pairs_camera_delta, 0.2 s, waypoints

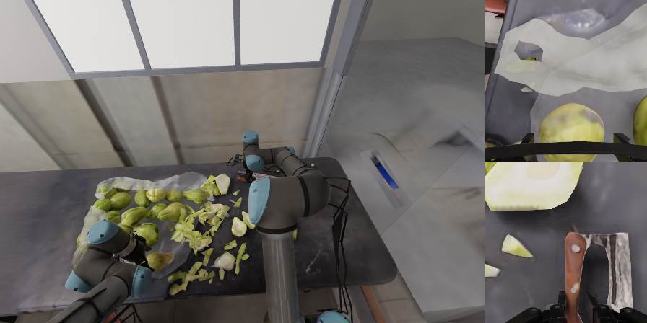R 40 101 1208, 1 70 71, 22 -70 68, 27. L -383 412 879, 17 64 75, -39 -65 65, 87. Camera 974, -1 -70 -71

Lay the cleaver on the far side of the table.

R: position x=+0 y=+12 z=+11 rotation rx=-0.1 ry=+0.0 rz=+0.0 grip=-26 | L: position x=+3 y=+11 z=+14
